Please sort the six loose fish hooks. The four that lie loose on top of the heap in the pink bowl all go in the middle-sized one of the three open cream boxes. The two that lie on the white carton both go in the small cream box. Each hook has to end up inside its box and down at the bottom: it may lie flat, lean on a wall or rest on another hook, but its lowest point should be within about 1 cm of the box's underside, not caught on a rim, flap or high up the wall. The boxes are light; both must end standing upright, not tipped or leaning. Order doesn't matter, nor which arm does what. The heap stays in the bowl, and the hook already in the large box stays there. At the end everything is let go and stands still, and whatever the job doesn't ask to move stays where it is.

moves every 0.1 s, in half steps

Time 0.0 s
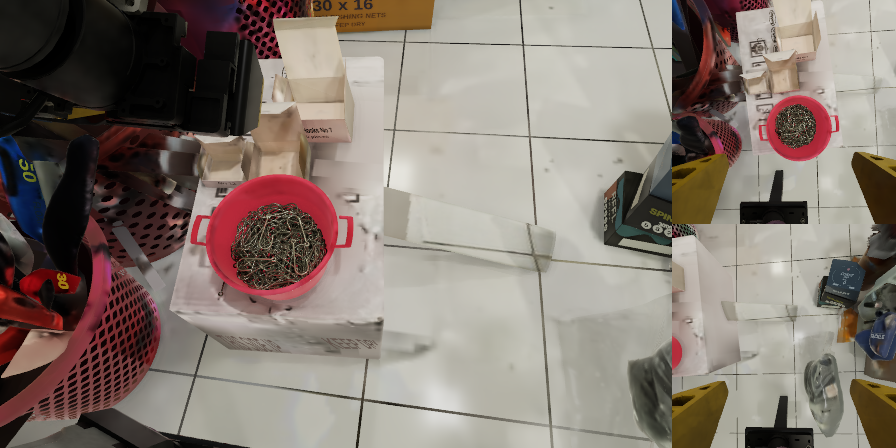C562 R571563295505589546599502486094 L460562312506589546599502484094

L502508501498496499460
L504516499496494499460
L516560495482484496460
L528602492470476494460
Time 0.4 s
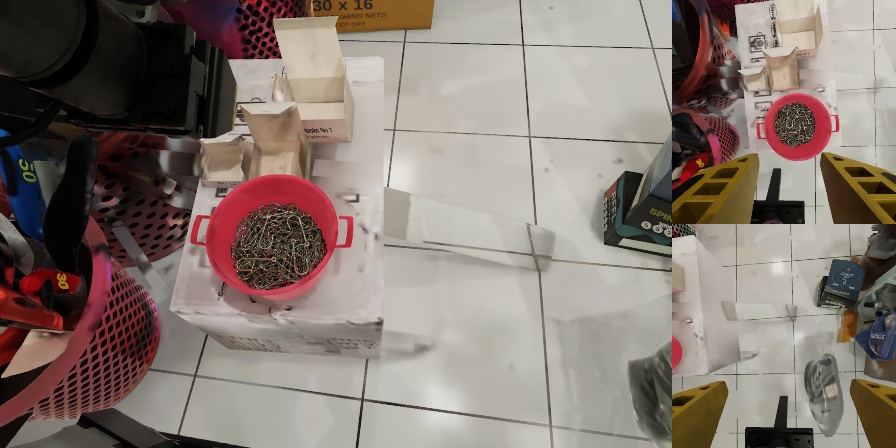C562 R571563295505589546599502486094 L461567311505591542599501487037

L542644489459470491468
L550664489454466487487
L556668491457466484500
L558664496463468484500
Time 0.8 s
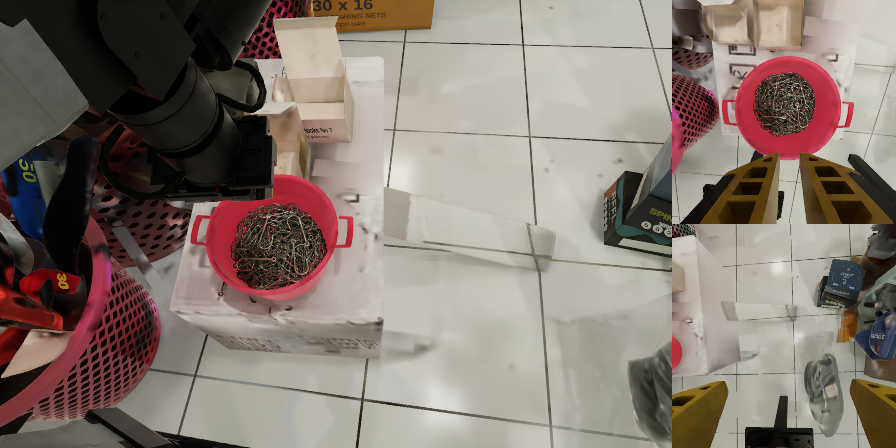C562 R571563295505589546599502486094 L467594308502598518600498502015

L551646500475476485500
L541630503485484489500
L524590497490490492500
L509558490492496497500
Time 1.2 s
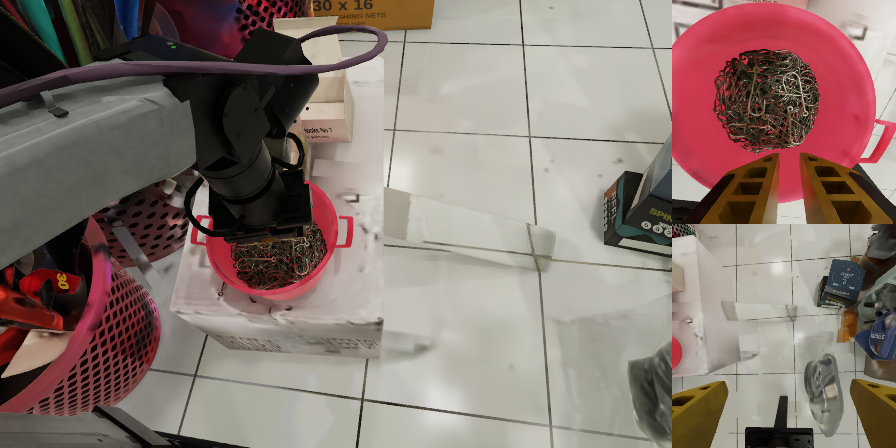C562 R571563295505589546599502486094 L471614307504600507599496509015

L505526491
L503512491
L501508490
L500506487495498503500
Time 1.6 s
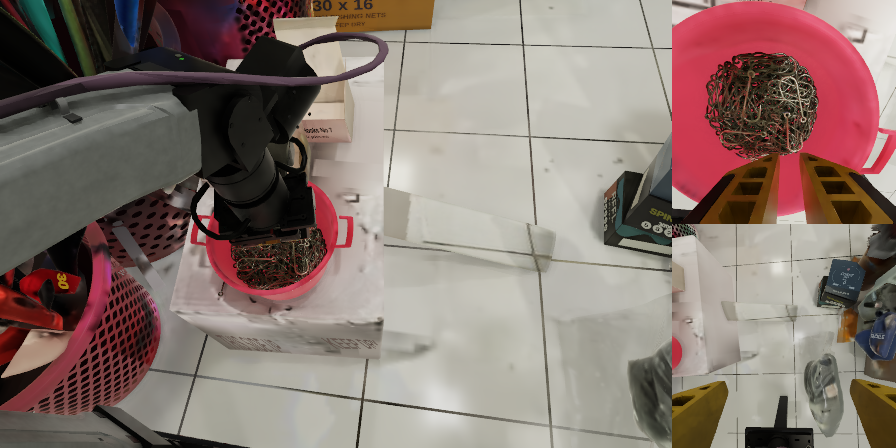C562 R571563295505589546599502486094 L471616308505600508599494510015

L499506485493498502500
L499508485493498502500
L496506486493498502500
L497506489495498503500
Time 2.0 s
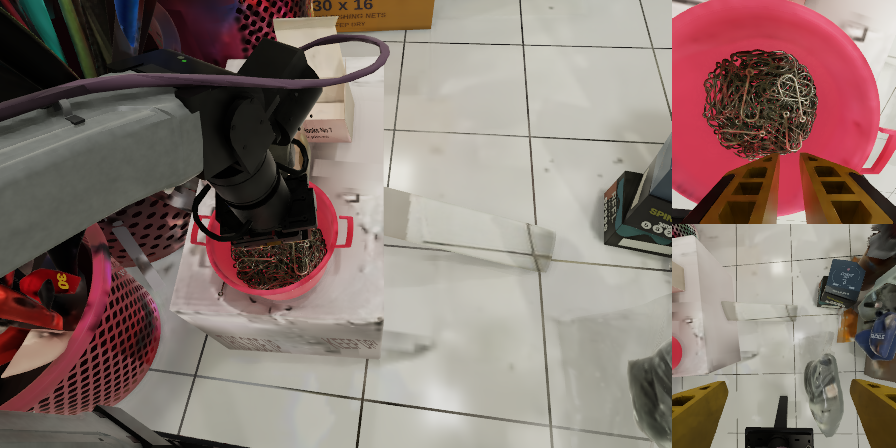C562 R571563295505589546599502486094 L472616307505600508599494510015

L499504491
L498504493
L497502495
L497500497
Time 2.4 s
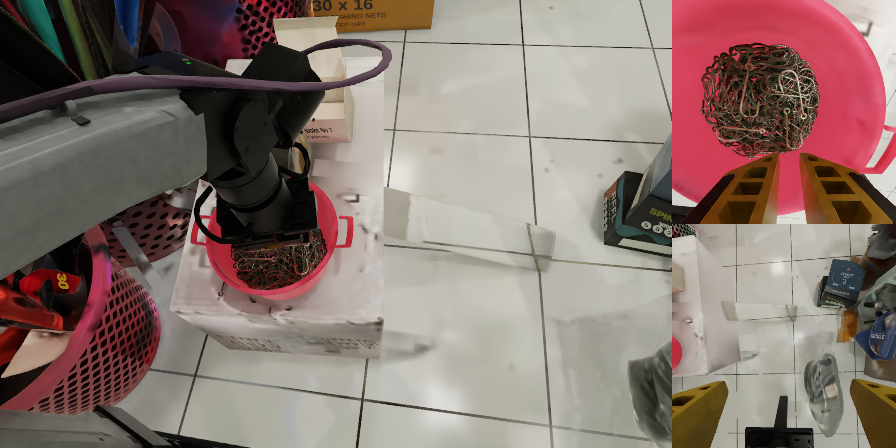C562 R571563295505589546599502486094 L472617307504600506599495511015

hold
hold
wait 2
L502510507503500499500
L506520513505502497500
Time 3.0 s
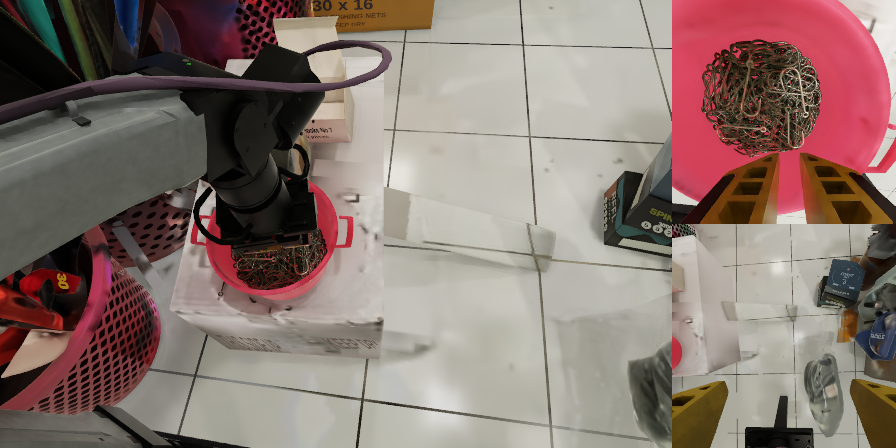C562 R571563295505589546599502486094 L471617306504600506599496511015

L508540515505502497500
L511556518505502497500
L509552518505502497500
L510540516505502497500
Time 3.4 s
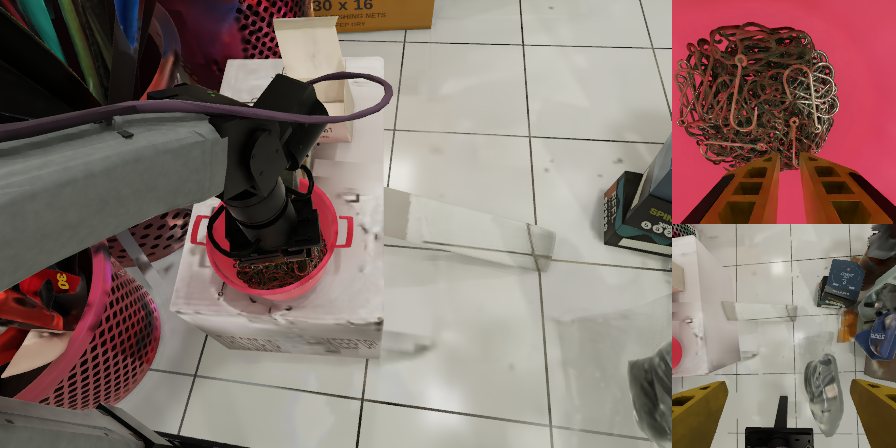C562 R571563295505589546599502486094 L471626305502600503599497511015

L508522513505502497500
L505514510
L501520503500502500500
L497530495494502504500
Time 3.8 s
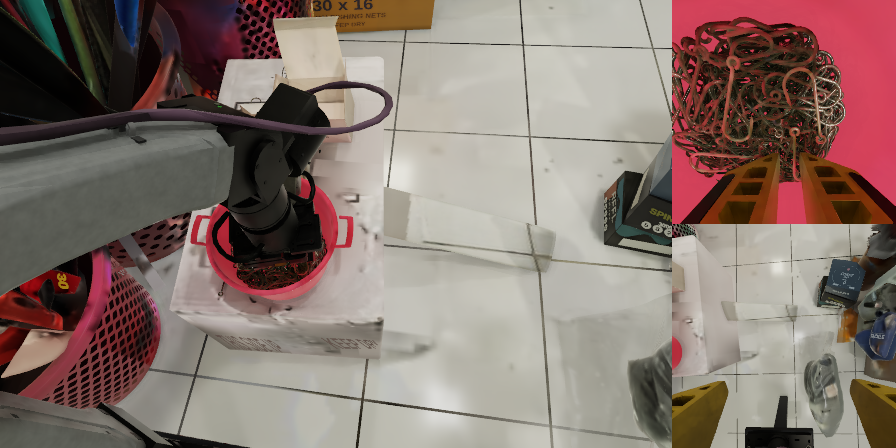C562 R571563295505589546599502486094 L471628306503600504599497511015

L499526497494502504500
L497524497495502503500
L497524497495502503500
L497524495495502503500
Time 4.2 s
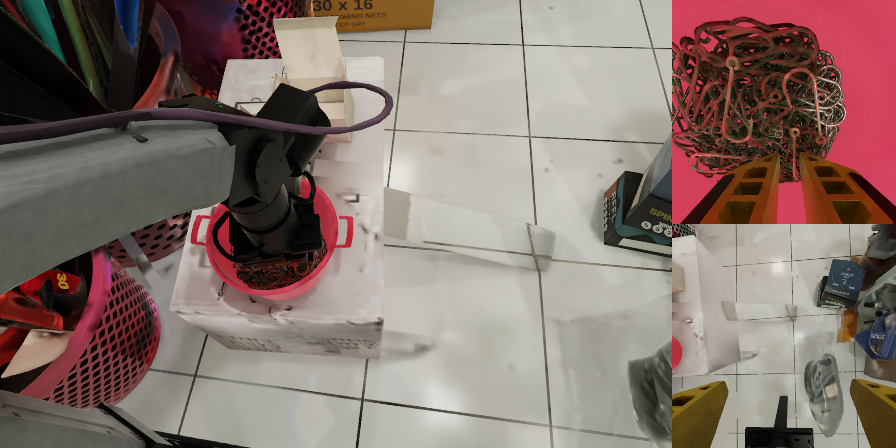C562 R571563295505589546599502486094 L471628306503600503599497511015

L497524495495502503486
L497524497495502503486
L497528495495502503500
L498528493493502502500
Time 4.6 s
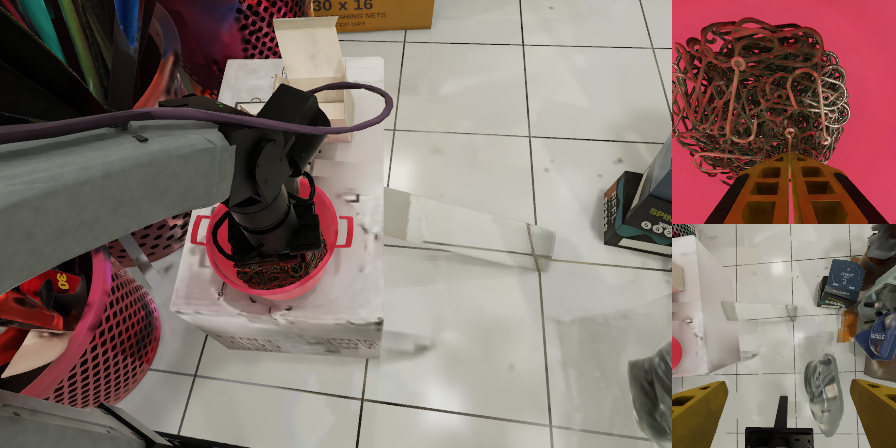C562 R571563295505589546599502486094 L471628306501600504599498511000

L504508501498502499500
L508488509506502496500
L503478503501502496500
L499468497499502497500
L490436524508510501500
L484406556522520503500
L486386618552534502500
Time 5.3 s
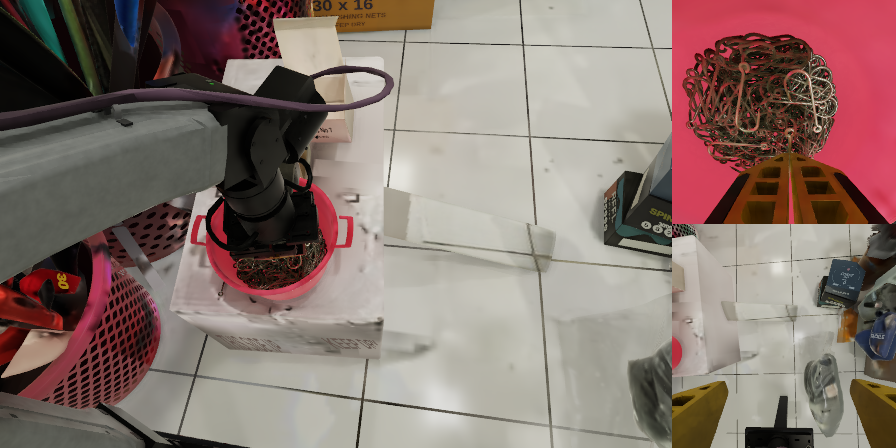C562 R571563295505589546599502486094 L471624306502600502600498508000

L481384658573544503500
L479412653573542503500
L484432644570540500500
L489452604551526500500
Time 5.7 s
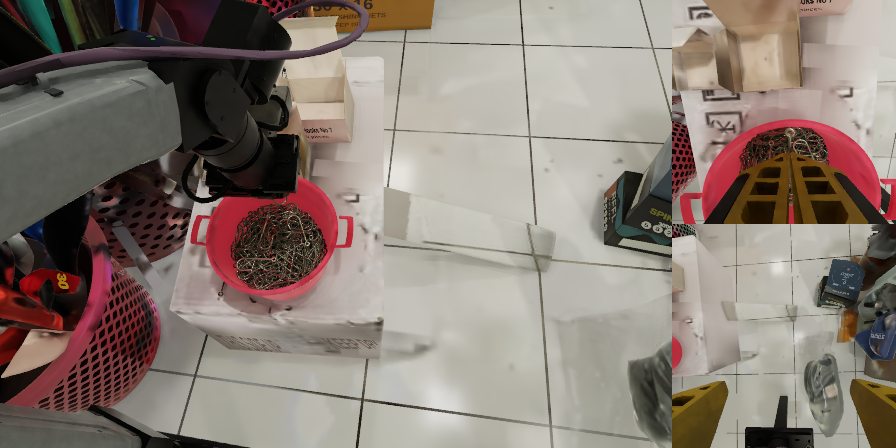C562 R571563295505589546599502486094 L467613324505596528600498491000

L490464568536516499500
L495472540525508500500
L495476528519506500500
L496474524517504499500
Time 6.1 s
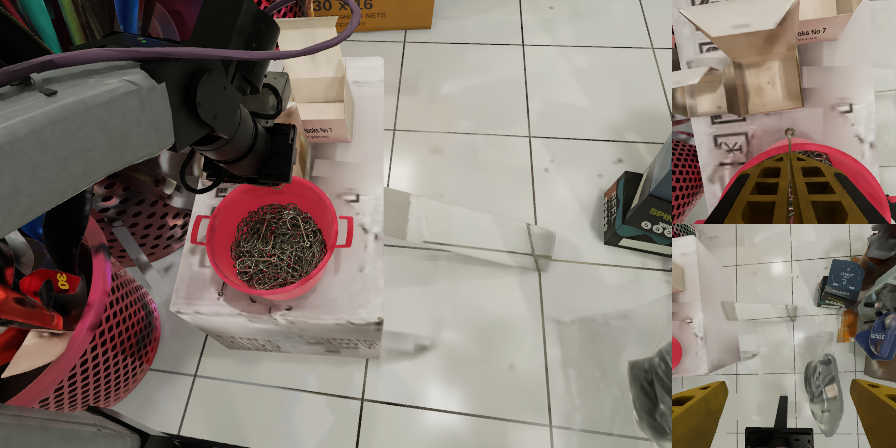C562 R571563295505589546599502486094 L467612330507593536599498485000

L496470524517502499500
L497472522515502499500
L497472522515502499500
L498474520515500501500
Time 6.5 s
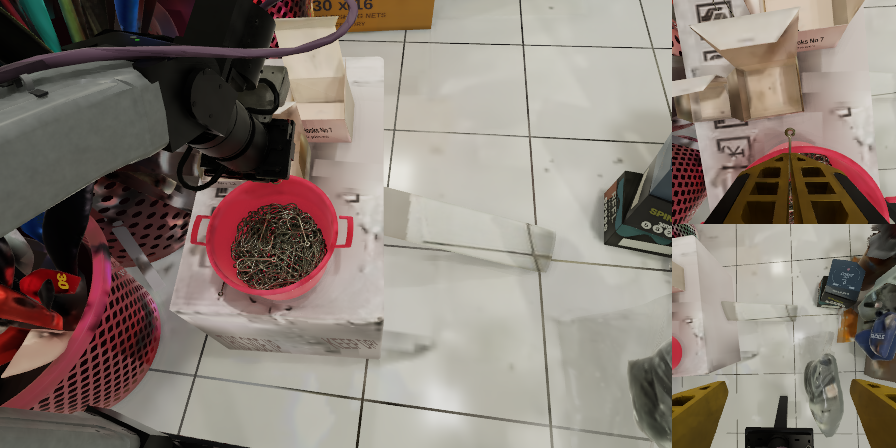C562 R571563295505589546599502486094 L466610331508592539599499484000

L499482516510500501500
L499490510
L501496504
L501498503
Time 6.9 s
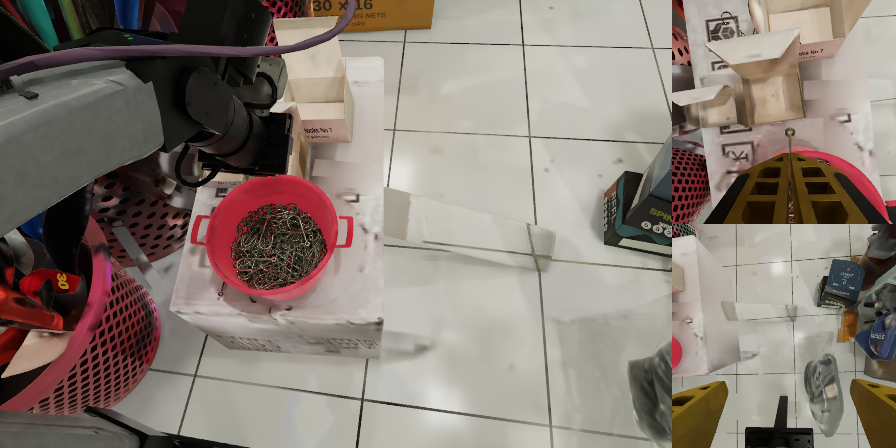C562 R571563295505589546599502486094 L466609333507590542599500484000

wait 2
L501496509
L501494517499502497500
L494510555505502497500
L490534587508500496500
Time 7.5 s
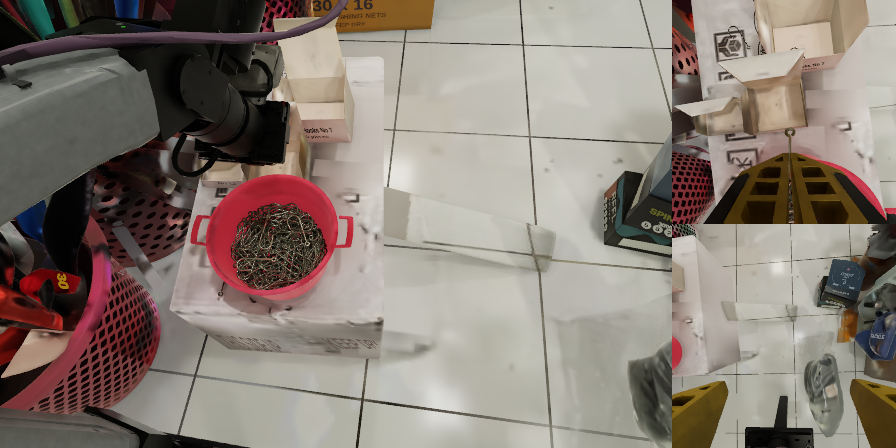C562 R571563295505589546599502486094 L465608337507589545599500485000

L493582586506500496500
L497610573
L505602548503504497500
L507594530499504497500
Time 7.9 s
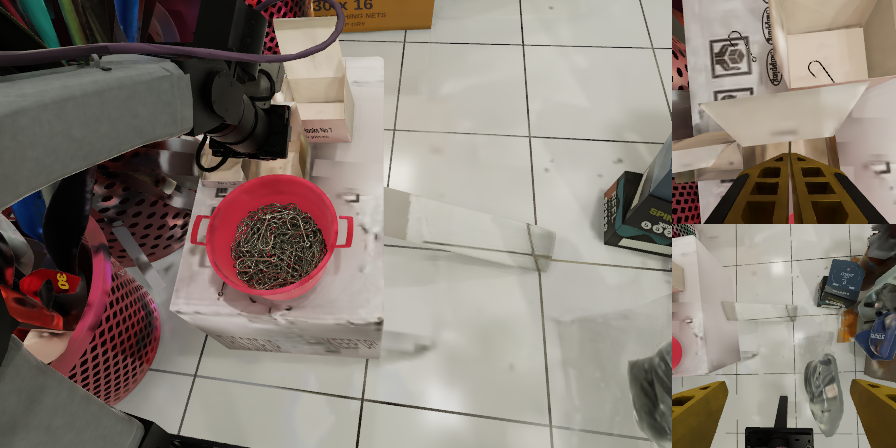C562 R571563295505589546599502486094 L462622348505589546599501486000

L508572513
L506558506495502496500
L504544495492502497514
L503536491492502497508
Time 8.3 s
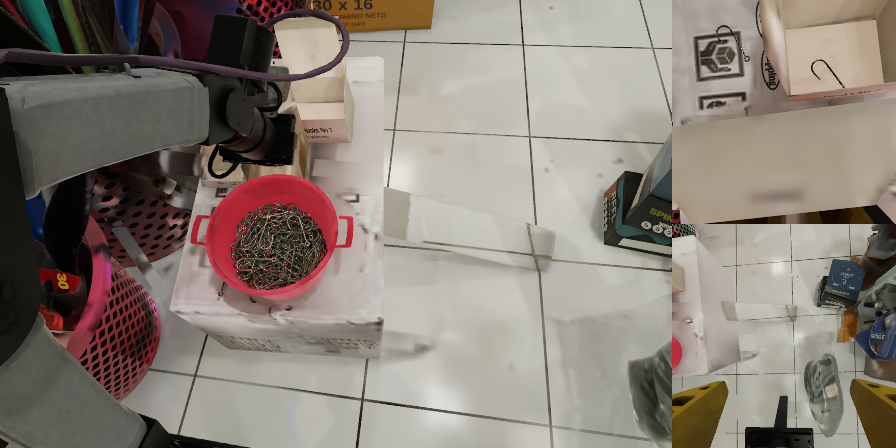C562 R571563295505589546599502486094 L463627350505588547599501486007

L502530488492502497505
L502528488492502497500
L501530485491502497500
L501530485491502497500
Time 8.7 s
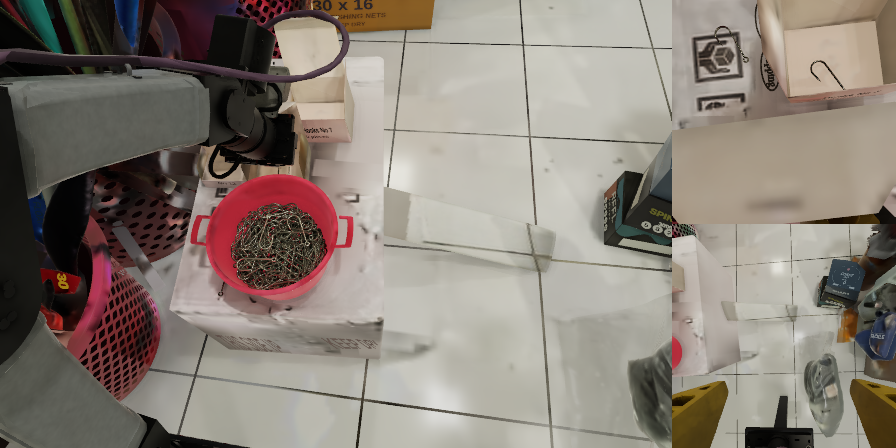C562 R571563295505589546599502486094 L463628350506588547599501486007

L501528485490502499500
L501520490494500500500
L502508494
hold
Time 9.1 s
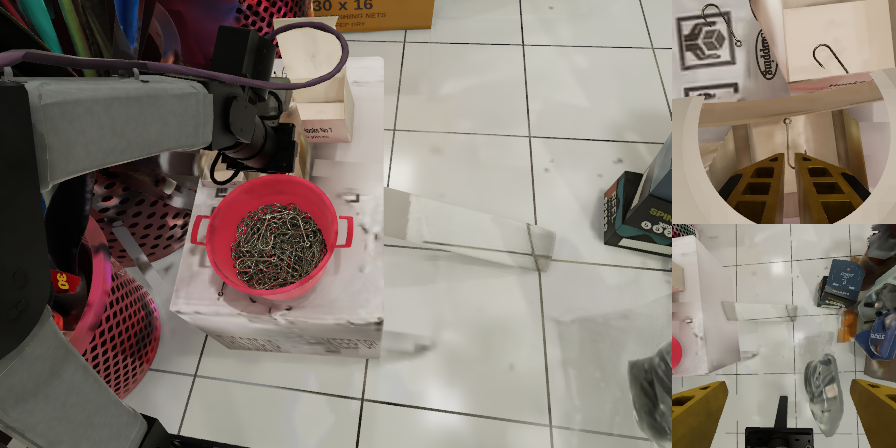C562 R571563295505589546599502486094 L463631349506590544599500485007

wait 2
L500486494498500499500
L498476487496500501500
L494452475493500502500
L494426468493500502500
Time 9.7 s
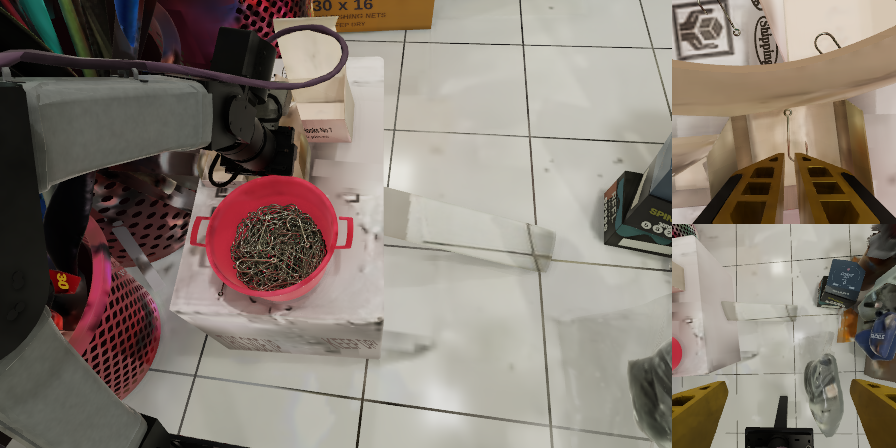C562 R571563295505589546599502486094 L462631346506591540599500485007

L489390437492502504507
L485366411492504506507
L483378379493506508505
L487402355492508512500
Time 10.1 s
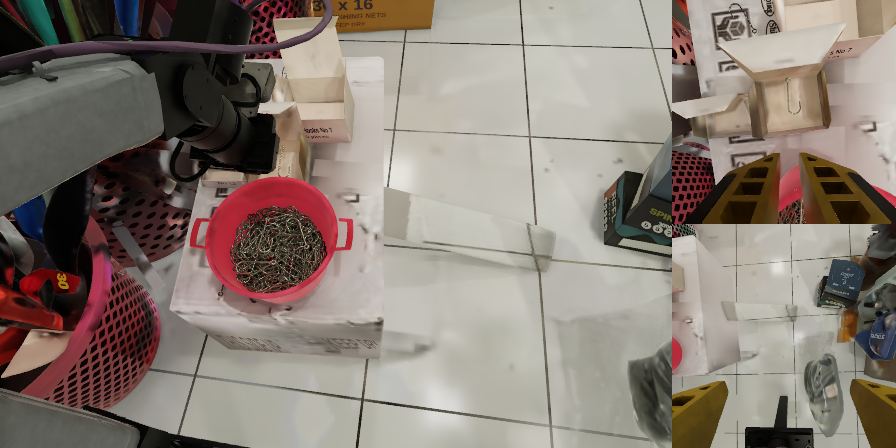C562 R571563295505589546599502486094 L461612335506591540599501483014

L497470356494508511500
L497528368494506511500
L492558409493502508500
L490552453496498507500
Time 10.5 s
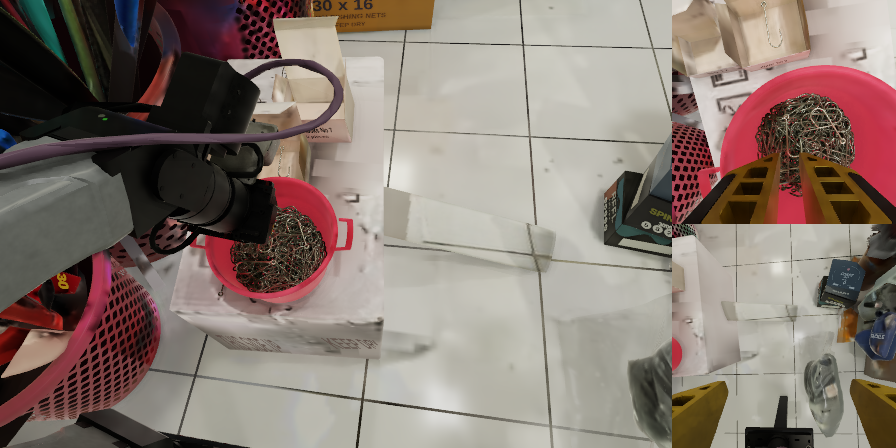C562 R571563295505589546599502486094 L461616313505594533597504477014

L496518494503496503500
L501496511510496501500
L500488513508496501500
L499490508508496501500
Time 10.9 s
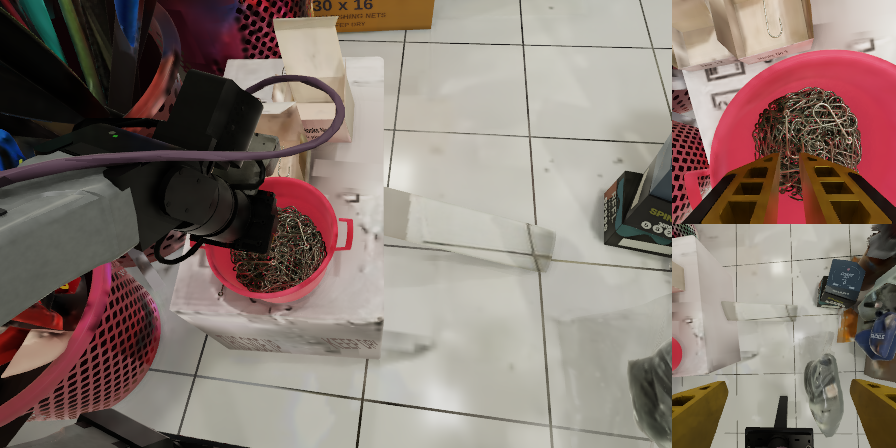C562 R571563295505589546599502486094 L461618313504594534597504477014

L498492506506496502500
L498492506506496502500
L497492503
L497492503
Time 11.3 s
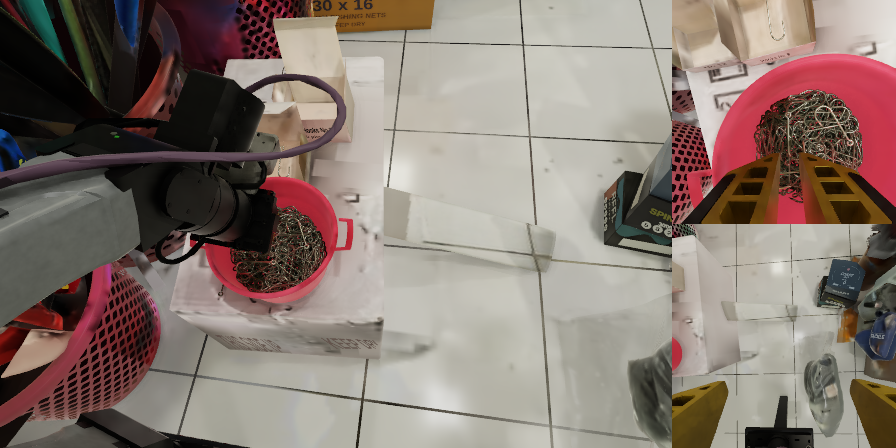C562 R571563295505589546599502486094 L461618314503594535597505478014

L499494502
L500494500
hold
hold
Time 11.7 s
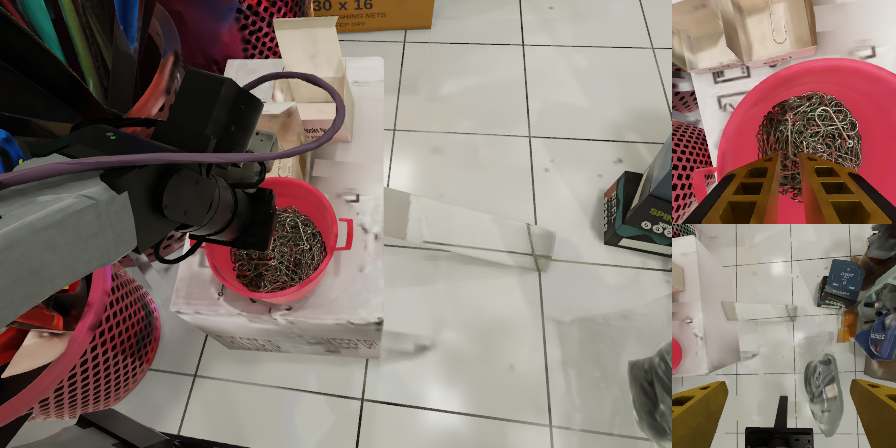C562 R571563295505589546599502486094 L461617314503593537598505479014

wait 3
L502510507501500498500
L504518512503500497500
L505538516
L503558516
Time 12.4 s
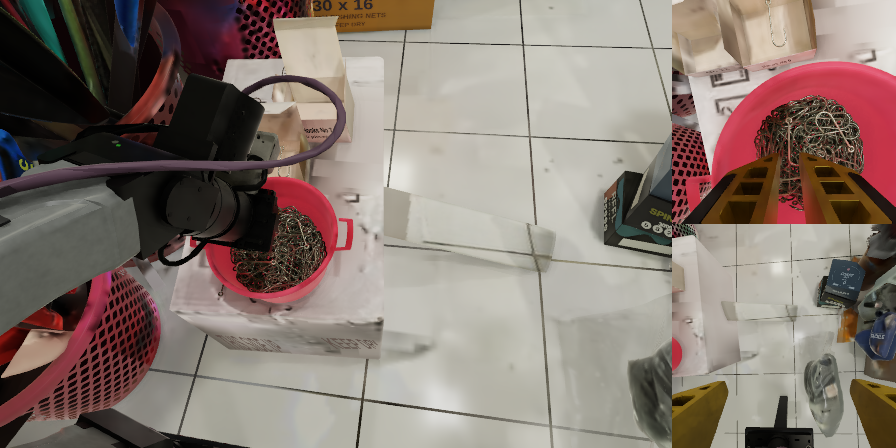C562 R571563295505589546599502486094 L461620315504592538598505479014

L502560513497500501500
L501550509
L500530506497500501500
L498524499496500501500
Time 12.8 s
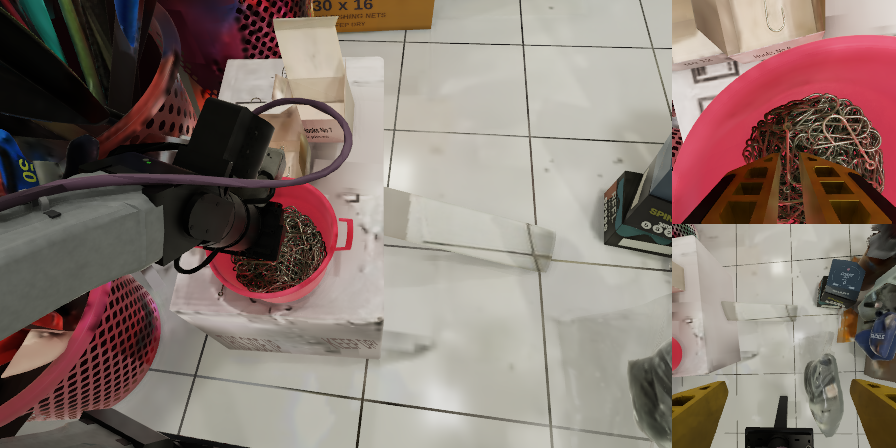C562 R571563295505589546599502486094 L461626315503593537598505479014

L495532490489500503500
L491544482484500505500
L491540482484500503500
L492532485486500504500
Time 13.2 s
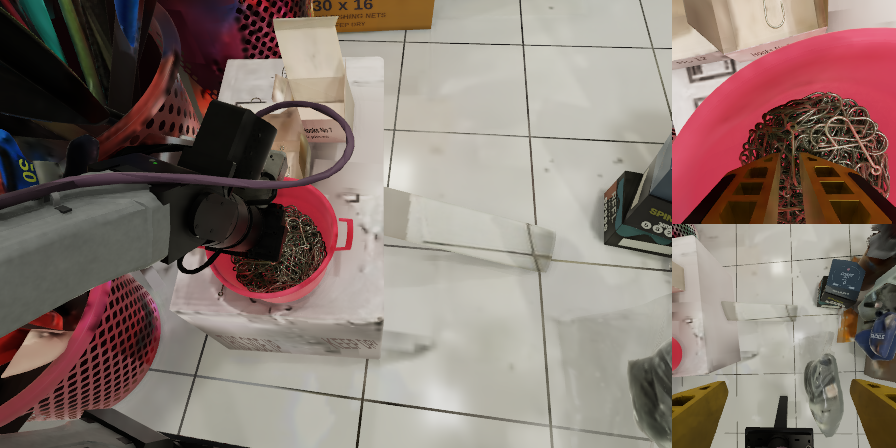C562 R571563295505589546599502486094 L461628315502593536598505479014

L493532483486500504500
L493532483486500504500
L493532483486500504486
L492532485486500504486
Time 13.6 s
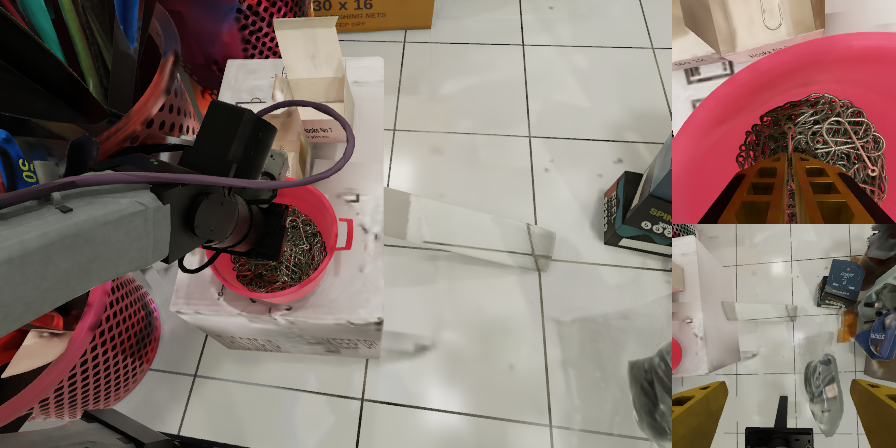C562 R571563295505589546599502486094 L462628315503593536598505479002

L487534481485500506500
L486536479484500505500
L489516488491498503500
L494494498499498502500
L494484487495498503500
L492472480492498504500
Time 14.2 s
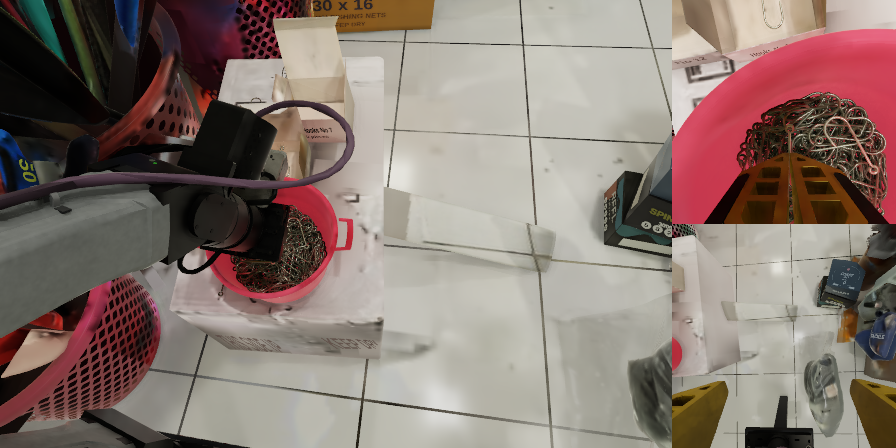C562 R571563295505589546599502486094 L461628315503593536598505479000

L497442484487524506500
L508412496484552510500
L512406521483588513500
L510420533481614519500
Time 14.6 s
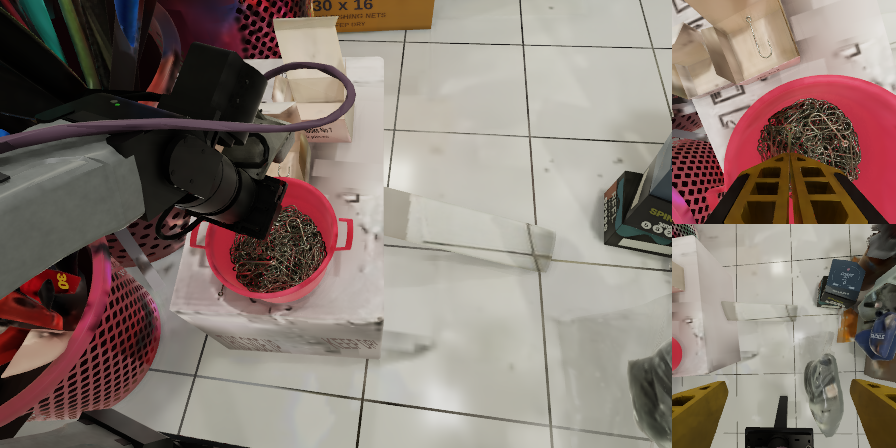C562 R571563295505589546599502486094 L463613319506594534590510457000

L501458540478628528500
L498486544478634535500
L500504551484636535500
L501510561493634534500
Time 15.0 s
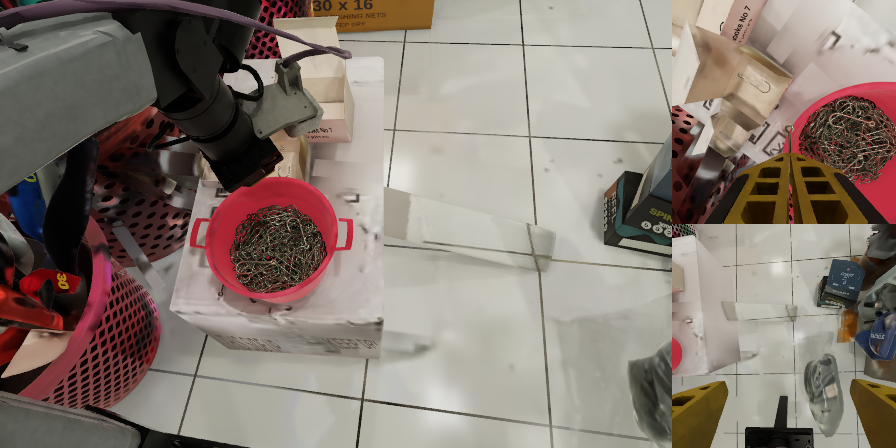C562 R571563295505589546599502486094 L463609328506597524555517418000

L503520560501620530500
L505528556504604525500
L503528535503570516500
L500520525501542509500
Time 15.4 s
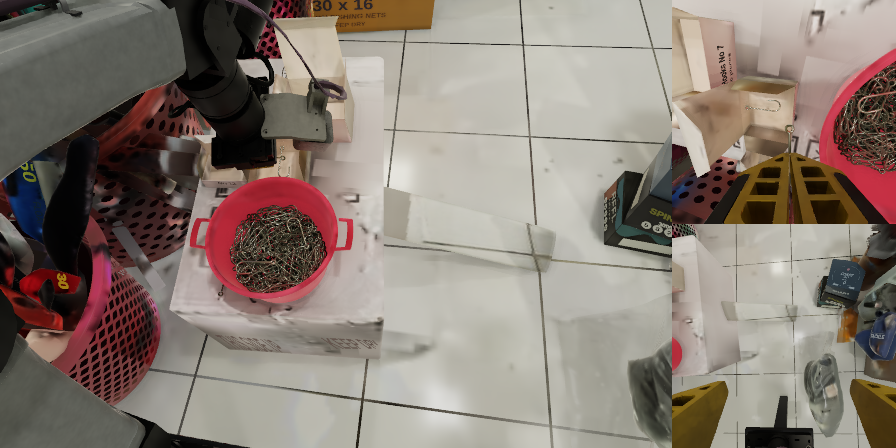C562 R571563295505589546599502486094 L464612336505598522506521402000

L498510518499522502500
L497506514498512499500
L498506512498506499500
L499506510
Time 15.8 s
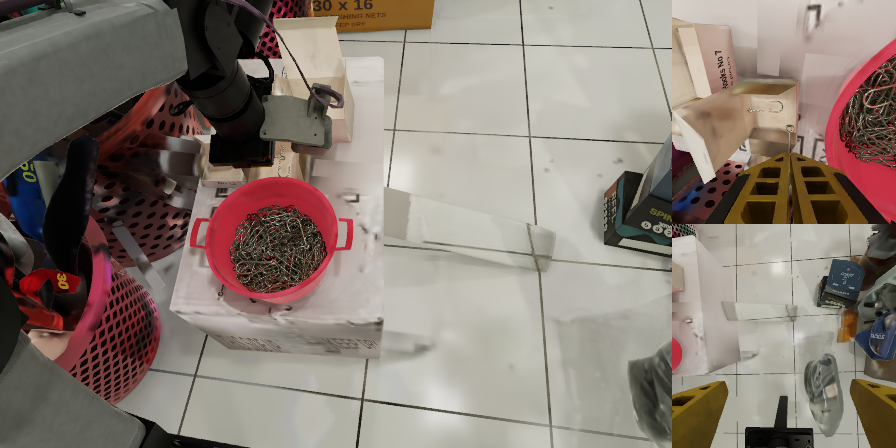C562 R571563295505589546599502486094 L464613337504597522497522403000

L501506511
L499504508
L501502504
hold
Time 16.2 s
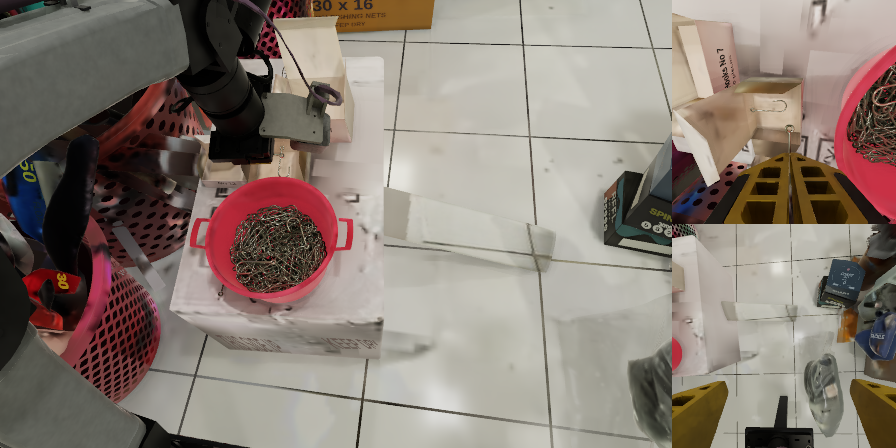C562 R571563295505589546599502486094 L463614339504597522497522403000

L505500497
L503502497
L501502496
L501502496
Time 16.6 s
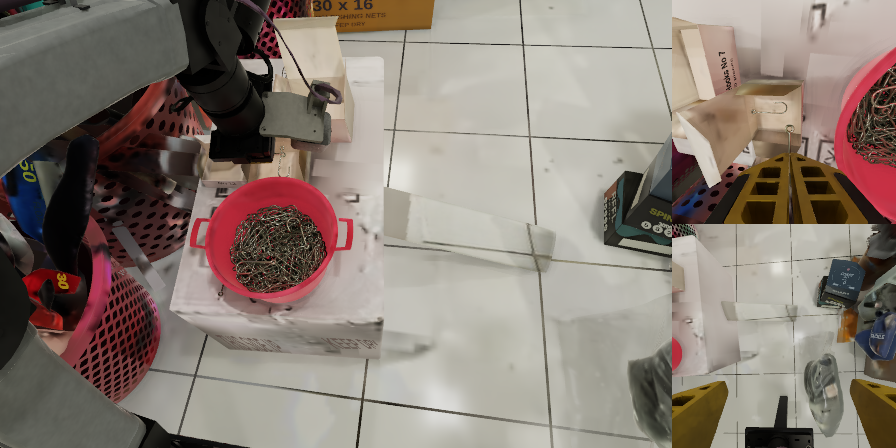C562 R571563295505589546599502486094 L463613339505597522496522403000

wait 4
L497506508500500500500
L496512518503502499500
L491538535507502498500
L487558551511500499500
